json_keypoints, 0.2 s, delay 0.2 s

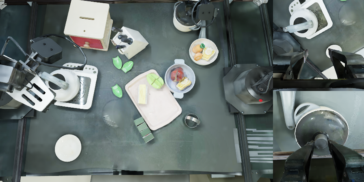R 316 -243 86, 3 1 -100, -1 100 1, 24. L -52 236 243, -1 2 -100, -63 -78 -1, 43. Camera -141 -11 708, 20 -1 -98, -2 -100 1
{"right": {"points": [313.1, -244.0, 206.3, 316.4, -265.2, 86.2, 315.9, -221.0, 86.5]}, "left": {"points": [-51.4, 234.6, 362.5, -71.7, 212.1, 242.3, -32.4, 260.8, 242.8]}}

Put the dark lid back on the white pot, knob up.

{"right": {"points": [314.5, -245.4, 195.7, 316.8, -260.8, 75.7, 316.5, -229.1, 75.8]}, "left": {"points": [-51.4, 234.6, 362.5, -71.7, 212.2, 242.3, -32.4, 260.7, 242.8]}}
